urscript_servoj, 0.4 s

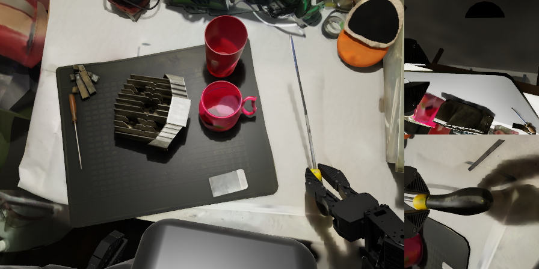R joints -63 -112 105 -157 107 -20 27, 256 -227 93, 58 32 -74, -48 88 0, 23. L joints 95 9 5 -127 100 17 -35, 36 196 30, 84 -32 -43, 50 18 85, 26. Camera 151 21 856, 20 2 -98, 16 -99 1
servoj([-1.0954, -1.9507, 1.8336, -2.7344, 1.8610, -0.3521, 0.4657]) # right
rq_move(200) # right
servoj([1.6635, 0.1575, 0.0844, -2.2098, 1.7405, 0.2880, -0.6192]) # left
rq_move(195) # left

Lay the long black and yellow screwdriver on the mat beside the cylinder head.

servoj([-1.0932, -1.9478, 1.8169, -2.7344, 1.8897, -0.3722, 0.4166]) # right
rq_move(255) # right
